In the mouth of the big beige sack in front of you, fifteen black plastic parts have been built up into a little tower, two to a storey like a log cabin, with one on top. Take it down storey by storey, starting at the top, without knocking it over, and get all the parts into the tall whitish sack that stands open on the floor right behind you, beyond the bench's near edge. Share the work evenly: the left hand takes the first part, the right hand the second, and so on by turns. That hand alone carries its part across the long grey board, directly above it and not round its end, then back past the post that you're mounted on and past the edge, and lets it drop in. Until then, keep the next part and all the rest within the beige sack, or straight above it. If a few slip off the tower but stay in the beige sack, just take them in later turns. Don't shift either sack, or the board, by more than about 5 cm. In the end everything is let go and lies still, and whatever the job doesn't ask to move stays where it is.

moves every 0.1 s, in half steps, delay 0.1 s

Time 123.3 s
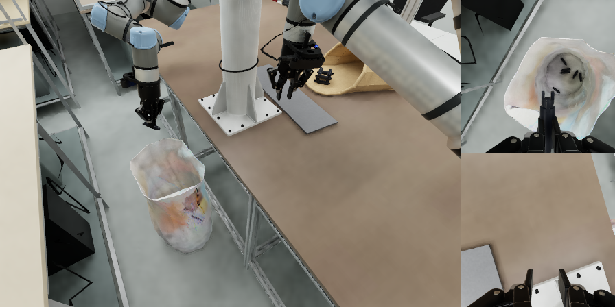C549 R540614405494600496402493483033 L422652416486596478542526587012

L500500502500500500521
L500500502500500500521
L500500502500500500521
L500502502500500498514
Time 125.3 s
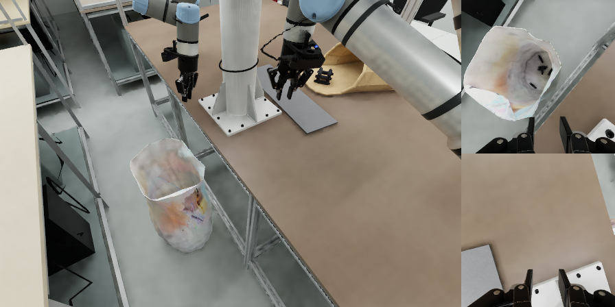C549 R540614405494600496402493483033 L454644452483597481536524590033

L597412657503492504500
L602384686503490506500
L599356706501490506500
L578378669501492504500
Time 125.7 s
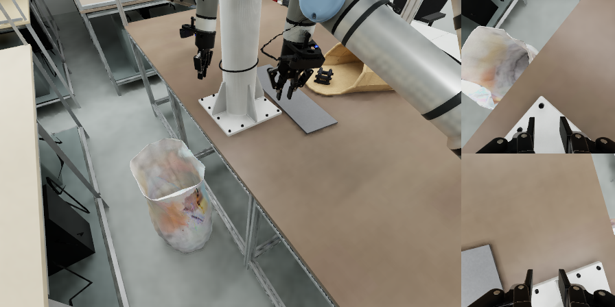C549 R540614405494600496402493483033 L468632475482597482532523592033

L572356680500490504500
L561346677500490504500
L549338671500490504500
L537348654500492504500
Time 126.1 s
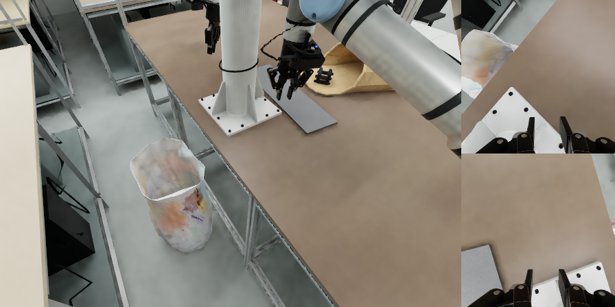C549 R540614405494600496402493483033 L477616497481596482528523593033

L526378618500494504500
L515416576
L508448545
L503472523
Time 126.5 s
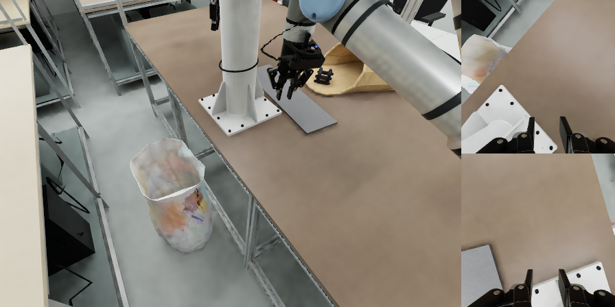C549 R540614405494600496402493483033 L481601512479596481525524594033

L502486512
L501492506
L501496504
L502496502
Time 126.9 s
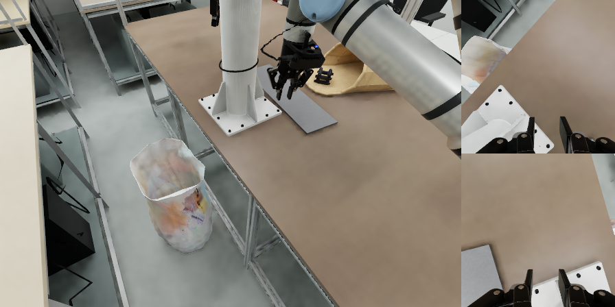C549 R540614405494600496402493483033 L481599514479596481524524594033

hold
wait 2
R499506506498502498500
R503524521498506498500
R508552547497512496500
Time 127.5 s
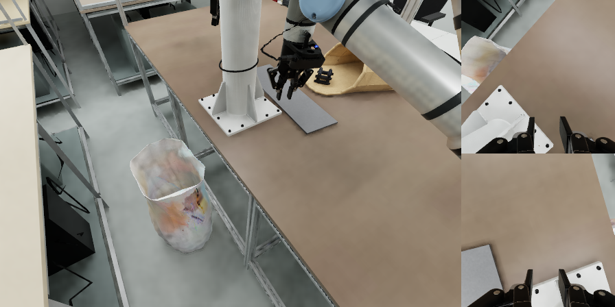C549 R540615405494600496402493483033 L481598514479596481524524594033

R520582583497520494500
R539610626495528491500
R563628671495534489500
R598638716495540489500
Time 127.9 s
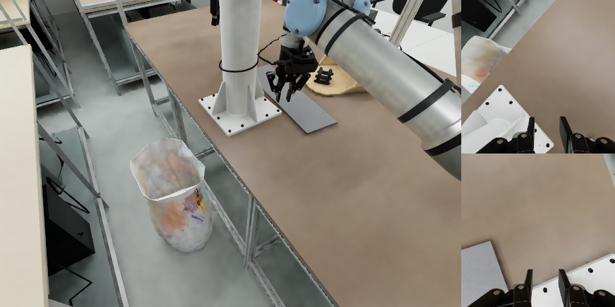C549 R542623414496600495401496490033 L481598514479596481524524594033

R586606680497532492500
R621598709499536494500
R658582735501538494500
R633560692502532496500
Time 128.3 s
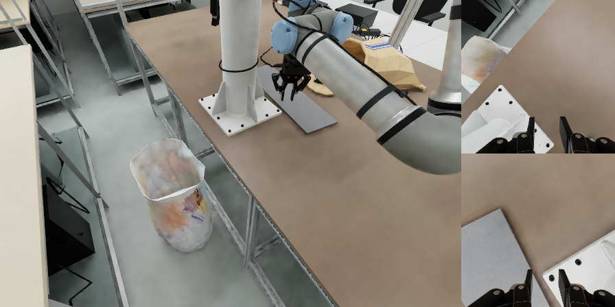C549 R553638437499600493400500506033 L481598514479596481524524594033

R672546719504536497500
R633526662504526499500
R672512689504530499500
R704494705506532499500
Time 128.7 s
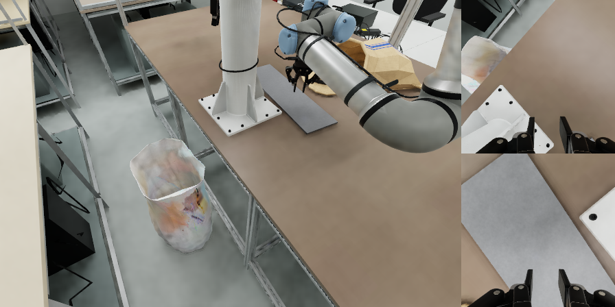C549 R571645461500600494402501520033 L481598514479596481524524594033

R671490666506526499500
R692472673506526499500
R692458661508526499500
R683450648508524499500
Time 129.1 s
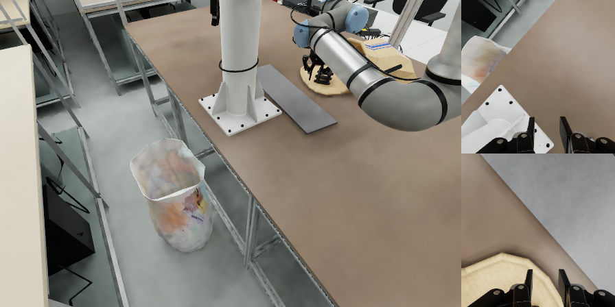C549 R592644482500600497405501531033 L481598514479596481524524594033

R653454618506520499500
R607464580506514501500
R565476548504508500500
R533486526
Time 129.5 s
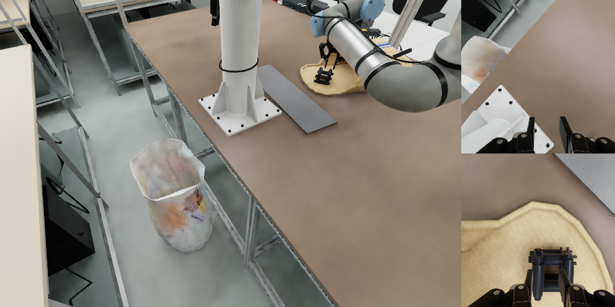C549 R611639497500600499408501539033 L481598514479596481524524594033

R516492514
R507496509
R503498504
R501498504
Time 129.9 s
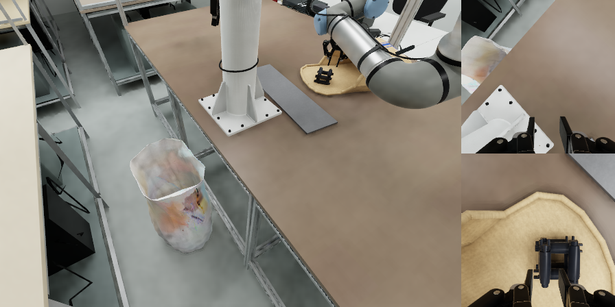C549 R614638499500600500409500540033 L481598514479596481524524594033

hold
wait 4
R498512498
R498524498
R498536498
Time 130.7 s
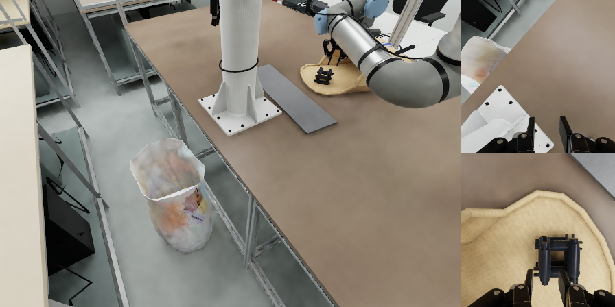C549 R614638500500600500408500540033 L481598514479596481524524594033

R496546498498498500500
R497540496
R497542496
R499544496
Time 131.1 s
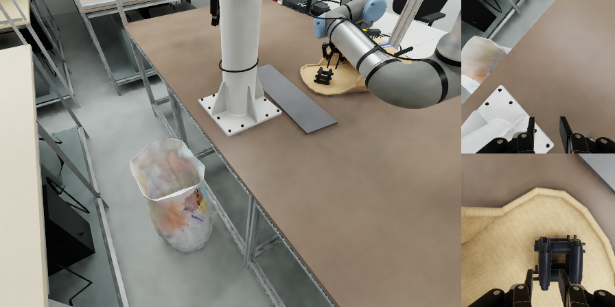C549 R614642500500600500408500540033 L481598514479596481524524594033

R499542496
R499542496
R499532496
R499526496
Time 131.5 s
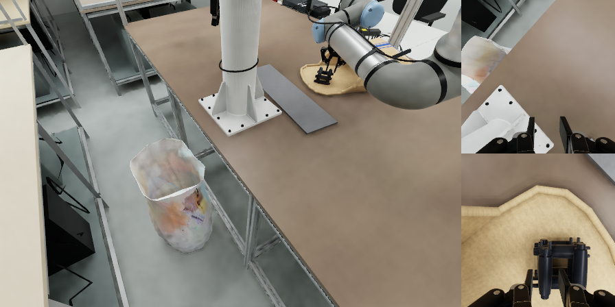C549 R614646500500600500408500539033 L481598514479596481524524594033

R499518496500500500495
R499512496500500500495
R499508496500500500467
R499506496500500500467
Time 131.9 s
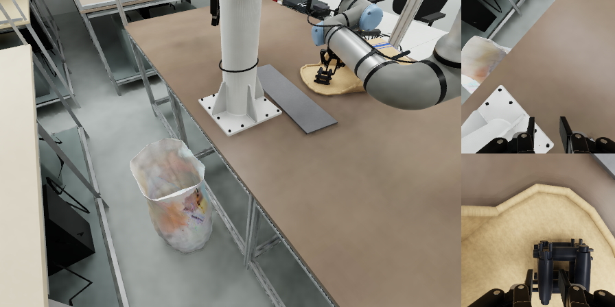C549 R614648500500600500408500539032 L481598514479596481524524594033

R499504496500500500470
R498504498500500500472
R500494498500500500481
R500486500500500500489
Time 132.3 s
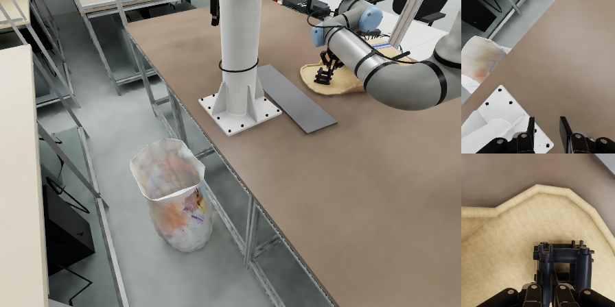C549 R614649499500600500408500539011 L481598514479596481524524594033

R500474500500500500489
R500462500500500500489
R500454502
R502448502
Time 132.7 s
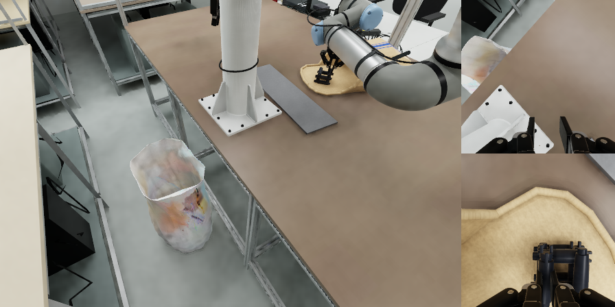C549 R614647499500600500408500539012 L481598514479596481524524594033

R504444502
R501442504
R501450504
R501464506
